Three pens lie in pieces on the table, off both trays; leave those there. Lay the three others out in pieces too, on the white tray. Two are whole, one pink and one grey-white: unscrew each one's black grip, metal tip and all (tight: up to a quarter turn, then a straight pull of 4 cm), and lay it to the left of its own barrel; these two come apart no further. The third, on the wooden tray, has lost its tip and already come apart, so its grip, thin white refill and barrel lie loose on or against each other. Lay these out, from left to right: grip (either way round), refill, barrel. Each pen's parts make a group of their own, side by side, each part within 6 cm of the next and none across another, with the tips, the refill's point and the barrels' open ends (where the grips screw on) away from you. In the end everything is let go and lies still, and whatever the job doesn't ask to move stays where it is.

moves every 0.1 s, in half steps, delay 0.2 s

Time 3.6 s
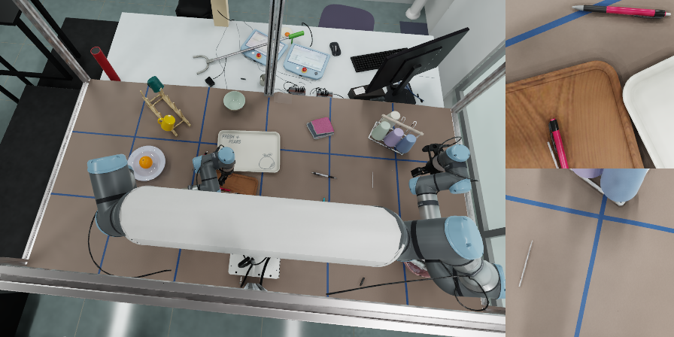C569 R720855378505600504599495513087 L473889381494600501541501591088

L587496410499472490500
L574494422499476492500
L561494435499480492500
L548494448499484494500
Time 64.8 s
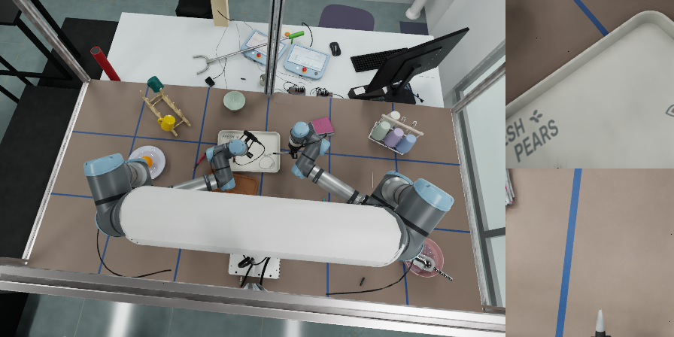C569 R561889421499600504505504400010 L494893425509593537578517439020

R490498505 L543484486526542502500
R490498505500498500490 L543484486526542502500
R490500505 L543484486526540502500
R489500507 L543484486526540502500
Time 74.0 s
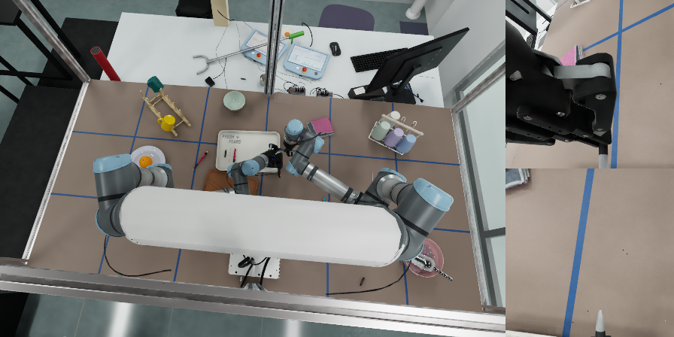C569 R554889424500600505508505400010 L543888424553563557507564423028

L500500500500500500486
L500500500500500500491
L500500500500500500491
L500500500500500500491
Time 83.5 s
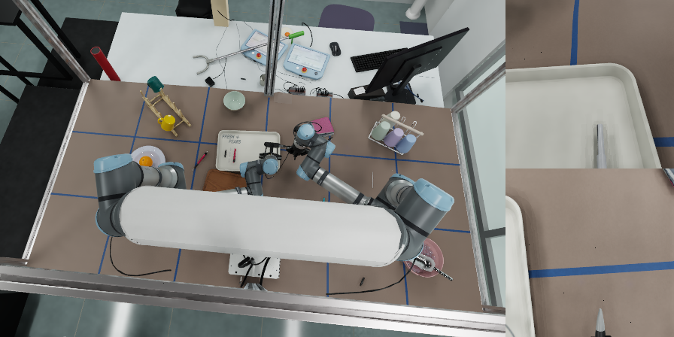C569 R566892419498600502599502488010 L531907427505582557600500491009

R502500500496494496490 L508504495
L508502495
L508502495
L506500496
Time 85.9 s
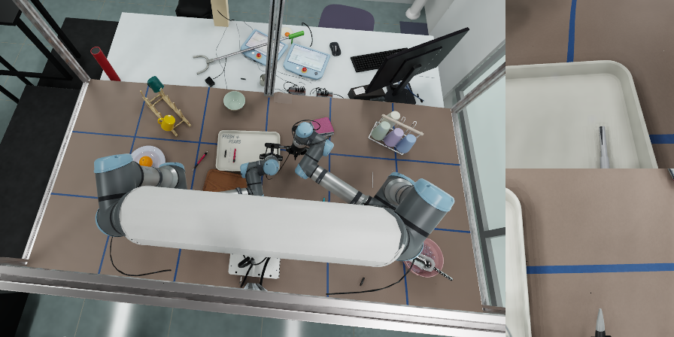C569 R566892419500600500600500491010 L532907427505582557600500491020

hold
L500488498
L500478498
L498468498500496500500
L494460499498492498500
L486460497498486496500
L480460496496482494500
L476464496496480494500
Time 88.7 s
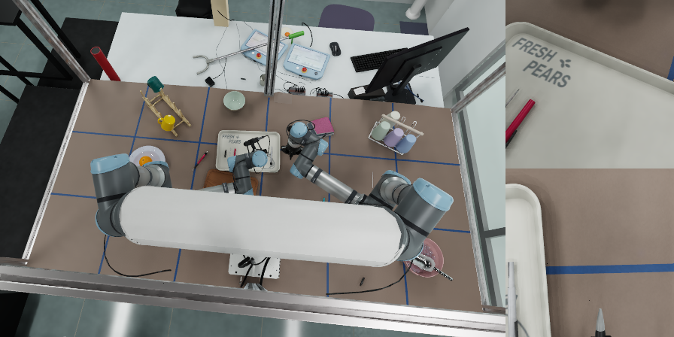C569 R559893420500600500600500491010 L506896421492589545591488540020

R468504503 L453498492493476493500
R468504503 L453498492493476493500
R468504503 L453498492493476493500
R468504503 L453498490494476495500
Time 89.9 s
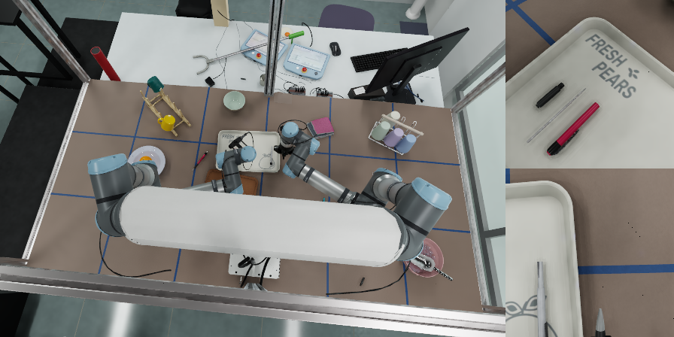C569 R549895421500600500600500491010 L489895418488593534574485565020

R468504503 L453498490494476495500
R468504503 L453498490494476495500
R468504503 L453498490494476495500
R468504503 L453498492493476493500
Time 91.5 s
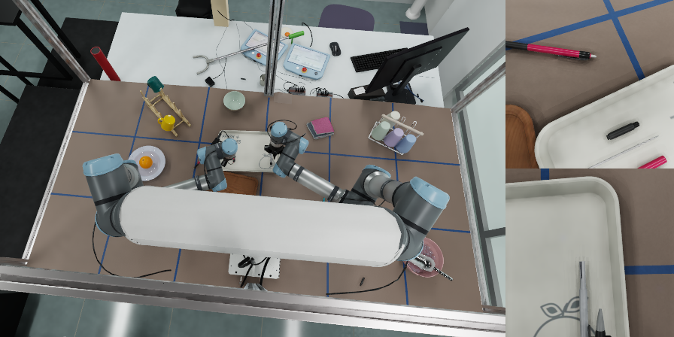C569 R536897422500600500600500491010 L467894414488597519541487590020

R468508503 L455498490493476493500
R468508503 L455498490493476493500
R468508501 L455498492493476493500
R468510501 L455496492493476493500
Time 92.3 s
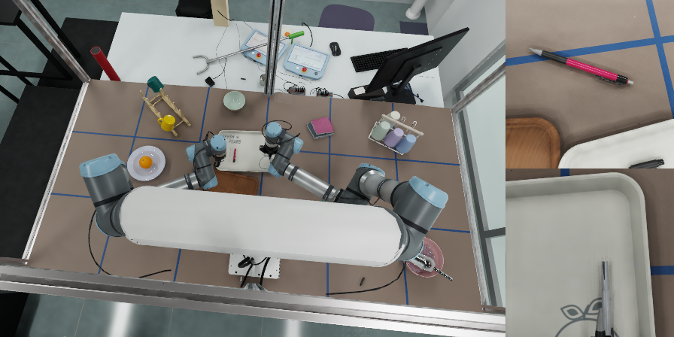C569 R529899422500600500600500491010 L456894411491599512522491597020

R474518502 L455498490493476493500
R478518500 L455498492493476493500
R480518500 L457496492495478492500
R484518499 L459496491496478494500
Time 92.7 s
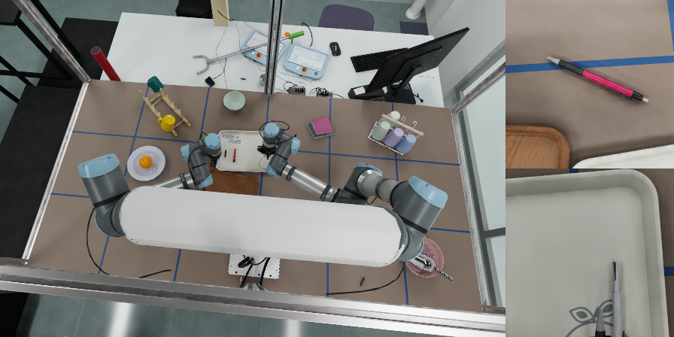C569 R527901423500600500600500491010 L450894410493599508512493599020

R486514499 L465496493496482494500
R488514499 L469498495496484496500
R490512501 L471498494496484496500
R492512501 L473498494496486496500
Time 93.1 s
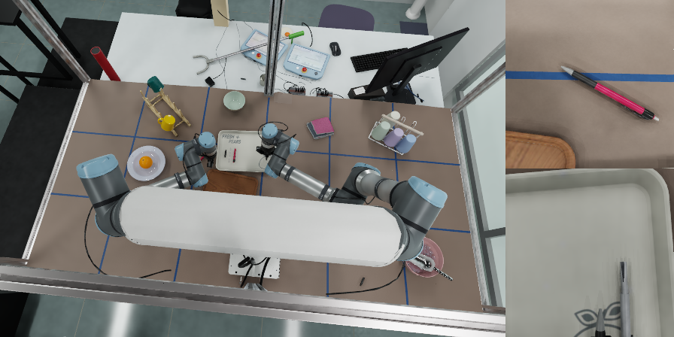C569 R525903423500600500600500491010 L445893409495600506504495600020

R492510501 L475498494496486496500
R494510499 L478498496498488496500
R494508499 L484498497498490496500
R494508499 L484498497498490496500
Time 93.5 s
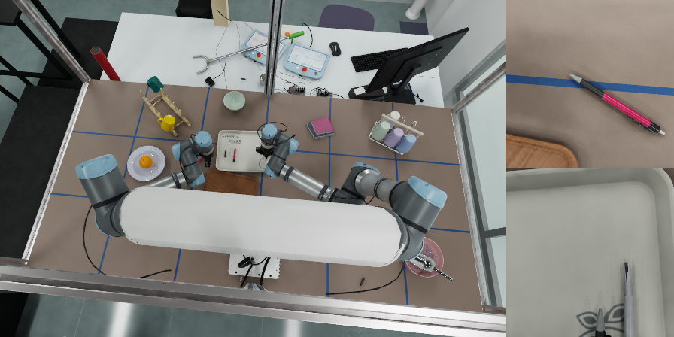C569 R525905423500600500600500491010 L442893409496600504498496600020

R494508499 L486498497498492496500
R494508499 L486498497498492498500
R494508501 L486500497498492498500
R496508500 L488500497498492498500
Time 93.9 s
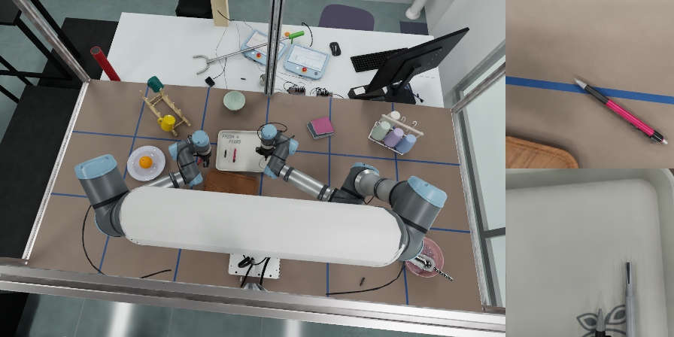C569 R525906423500600500600500491010 L440893408497600502494497600020

R496508500 L488500497498492498500
R496506498 L490498497500494498500
R496506498 L492498499
R496504498 L492498499500496498500
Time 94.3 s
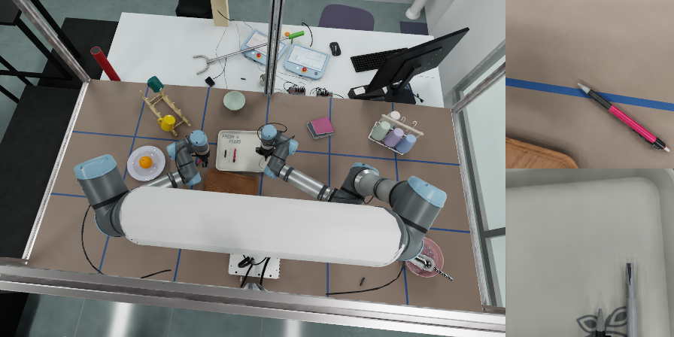C569 R525907423500600500600500491010 L438893408498600502491498600020

R496504498 L494498499
R496504498 L494500499498496498500
R496504498 L494500499
R496504500 L494500499498494498500
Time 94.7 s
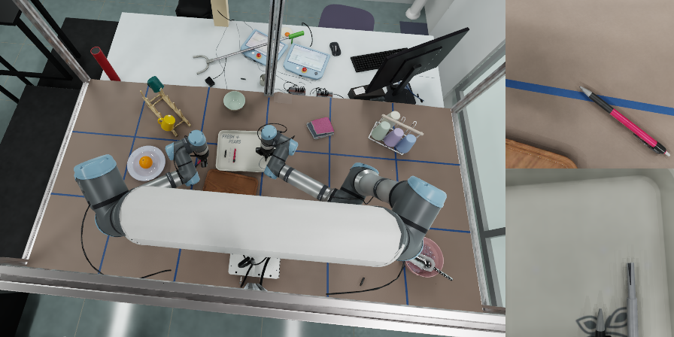C569 R525907423500600500600500491010 L437893408498600501490498599020

R494504501 L492500499
R494504501 L492500499
R496504500 L492500499498494500500
R496504498 L492500499
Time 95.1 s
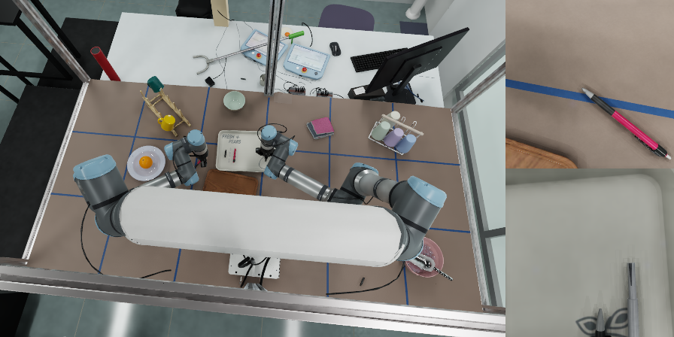C569 R525908423500600500600500491010 L436893407499600501488499599020

R496504498 L494500499
R496504498 L494500499500496498500
L496500500
hold
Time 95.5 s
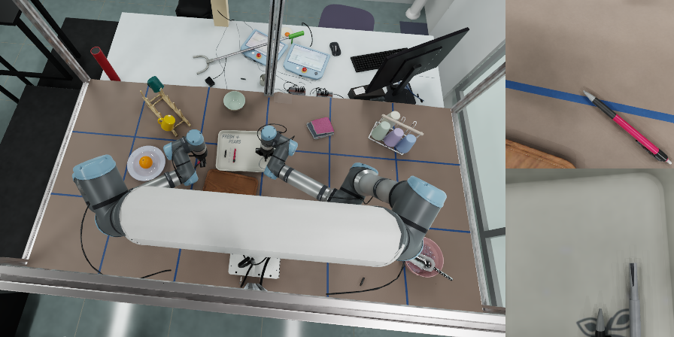C569 R525908423500600500600500491010 L435893407499600500486500599020

hold
hold
hold
hold
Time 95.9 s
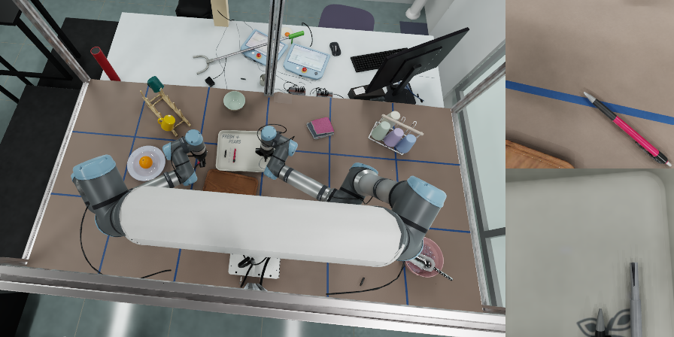C569 R524909423500600500600500491010 L435893407500600500486500599020

hold
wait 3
R502500500500500500514 L500500498500500502506
R502498500500500500510 L500500498500500502506
R502492500500500500510 L492506499500486500506
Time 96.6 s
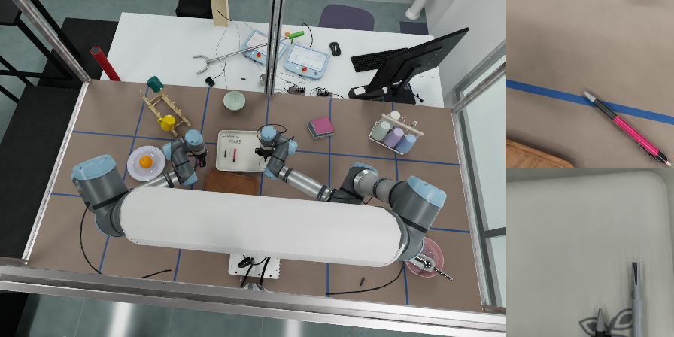C569 R524909423500600500600500491010 L435893407500600500485500599020

R502484500500500500510 L486512499500474500506
R502478500500500500509 L478518498500462500500
R504474502 L470524497500454500500
R506470503 L466526497500448500500
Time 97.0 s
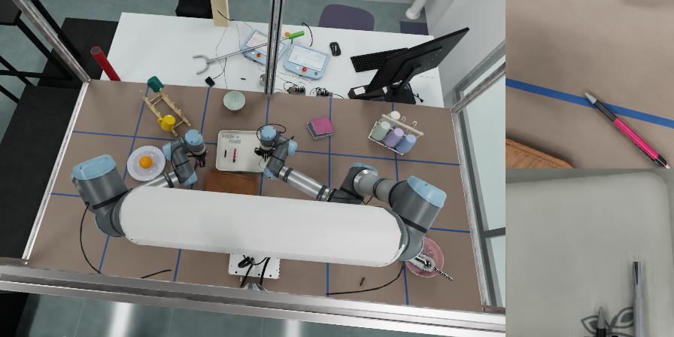C569 R523907422500600500600500491019 L434893407500600500479500598026

R506468503 L464528497500446500500
R506468503 L464528497500444500500
R506468503 L464528497500444500500
R506468501 L464530497500444500500
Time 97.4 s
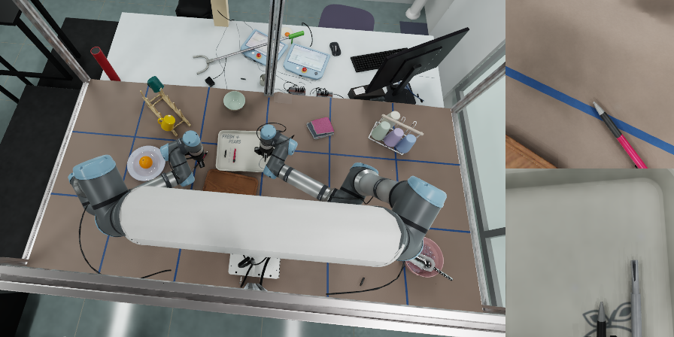C569 R523904422500600500600500491020 L430896407500600500458499591026

R506470501 L466530497500446500500
R506476501 L472524498498458500500
R506478501 L474522498498462498500
R506480503 L478522498498464498500
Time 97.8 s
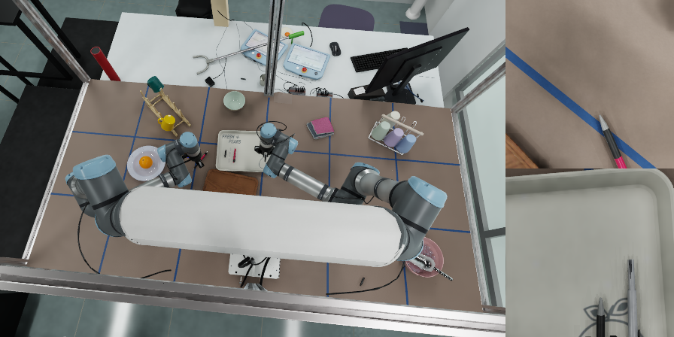C569 R523900422500600500600500491020 L426899407499600500439499579026

R506480503 L478520498500466498500
R506480503 L480520500500466500500
R506482503 L480520500500468500500
R506482501 L482520500500468500500
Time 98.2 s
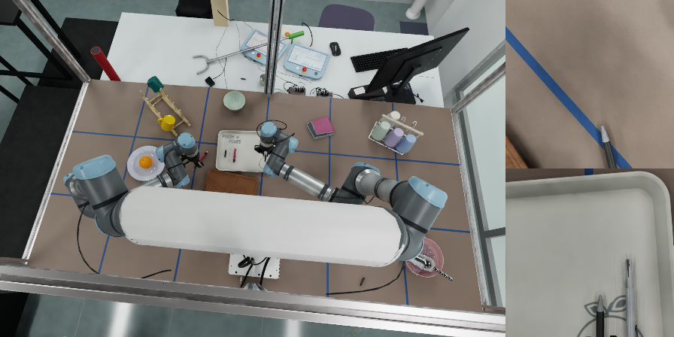C569 R523897422500600500600500491020 L423902407500600500428500570026

R506484501 L484518499500472500500
R506486501 L488518499500476500500
R506488501 L490518497500482500500
R506488503 L492518497500486500500
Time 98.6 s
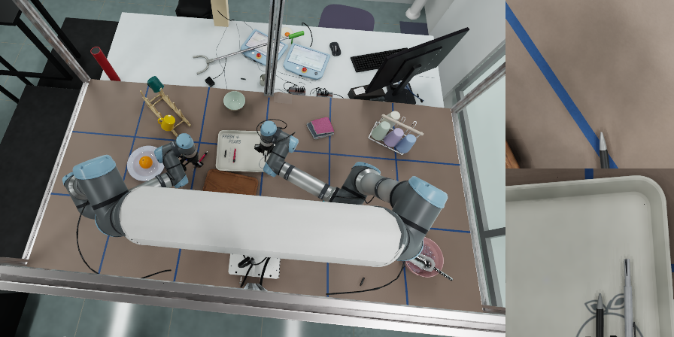C569 R523895422500600500600500491020 L421904407500600500420500560026

R506490503 L494518497500488500500
R506490503 L494516499500490500500
R506492501 L496516498500492500500
R506492501 L496512498500492500500
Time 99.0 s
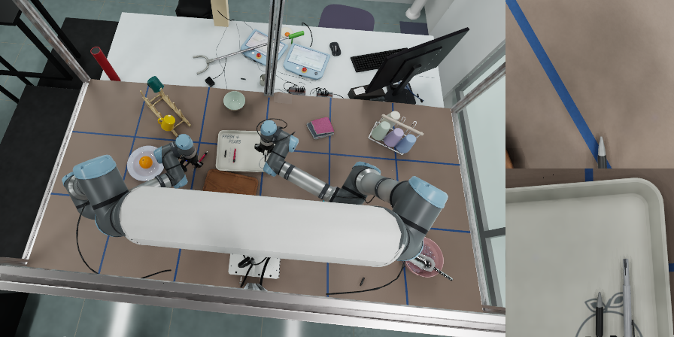C569 R523894422500600500600500491020 L420906407500600500416500555026

R506494501 L498512498
R506494501 L498510498
R506494503 L498510498
R506494503 L500510498
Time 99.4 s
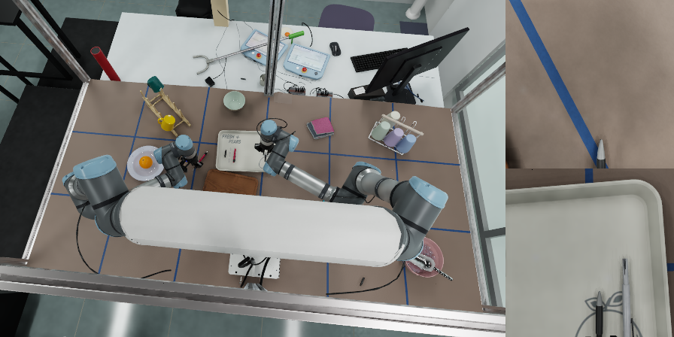C569 R523893422500600500600500491020 L420907407500600500415500552026

R506494503 L500510498
R506494501 L500510498
R504494502 L502510498
R504494502 L502510498
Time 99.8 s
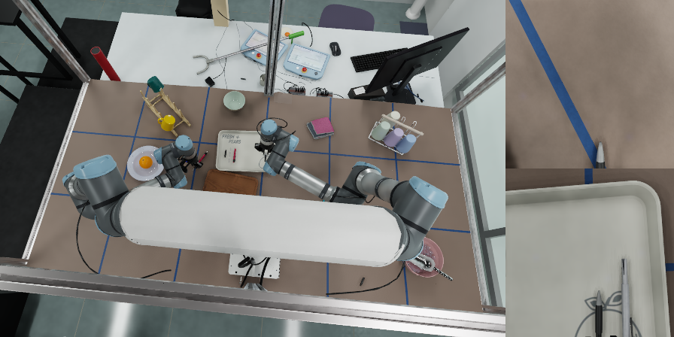C569 R524892422500600500600500491020 L420908407500600500415500552026

R506494501 L502510498
R506494503 L502510498
R506494503 L502510498
R506496503 L502508498
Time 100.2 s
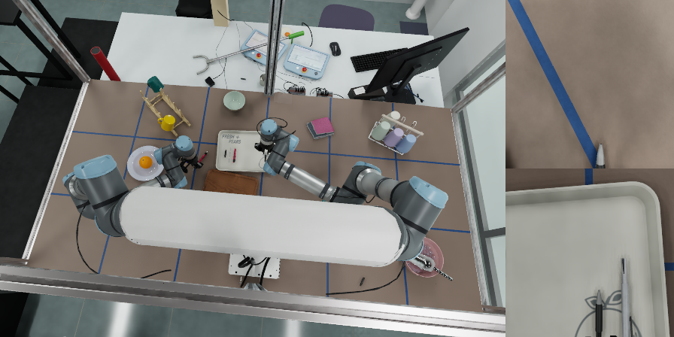C569 R523891422500600500600500491020 L420909407500600500414500552026

R506498503 L502506498
R504500502 L502504498
R504500502
R504500502
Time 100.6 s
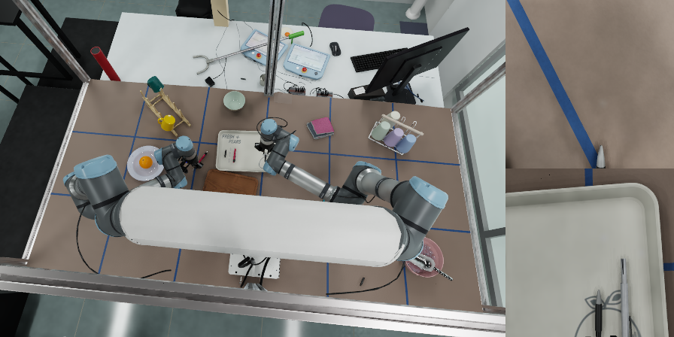C569 R524891422500600500600500491020 L420910407500600500414500552026

R504500502
hold
hold
hold
hold
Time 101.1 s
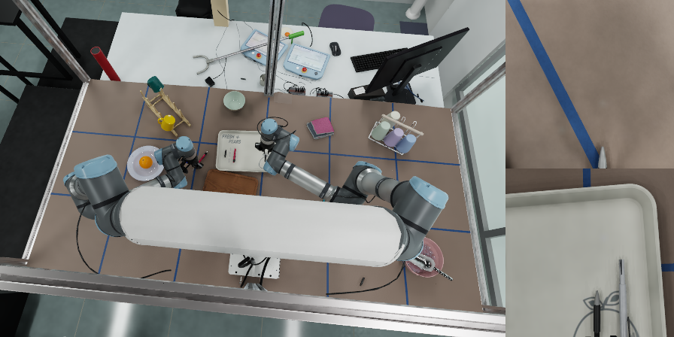C569 R524891423500600500600500491020 L420910407500600500415500552026

hold
L500500502500500500474
L500500502500500500474
L500500502500500500474
hold
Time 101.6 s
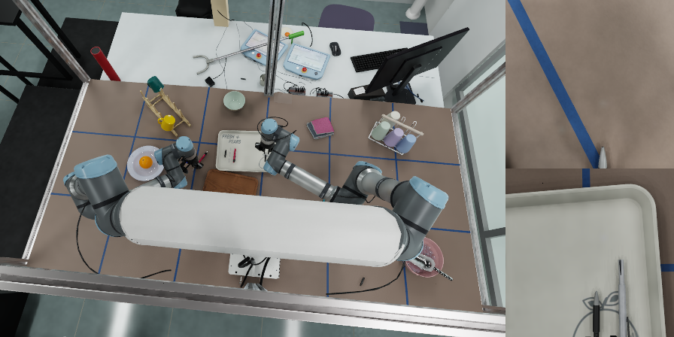C569 R524891423500600500600500491020 L420910407500600500415500552026

L498498500500500500488
L498498500500500500491
L498498500500500500491
L500498500500500500491
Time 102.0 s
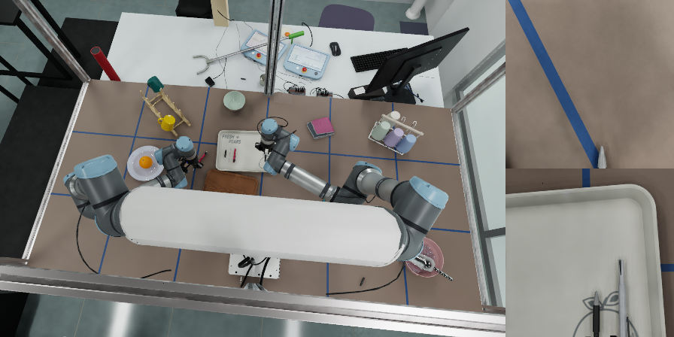C569 R524891423500600500600500491020 L420910407500600500415500552010

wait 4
L500490500
L500478500
L500466500
L500460500
L500456500
L500454500
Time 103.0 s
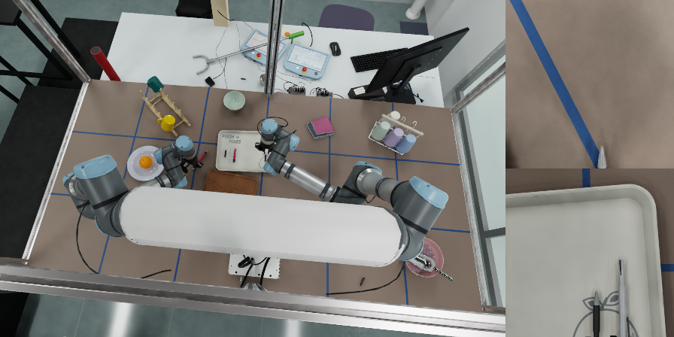C569 R524891423500600500600500491020 L420907407500600500415500552010

L504454502500504500491
L508452503502506500491
L514456505504512502491
L519456508508518503491
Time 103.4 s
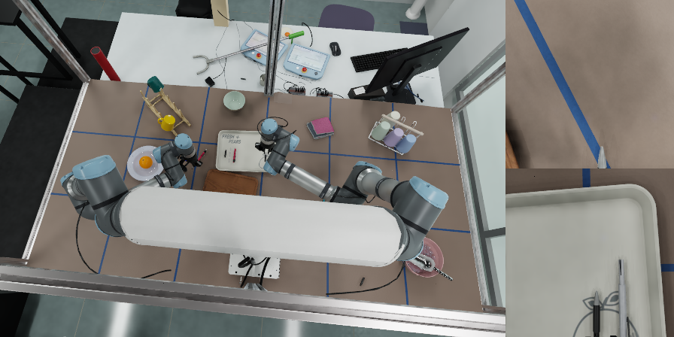C569 R524891423500600500600500491020 L420902407500600500415500553010

R496498498502492502500 L525462510510524505491
R490496499506484505500 L531466513512528505491
R486494497509476509500 L537472513514530505491
R486494497511470511500 L543476512514532505491
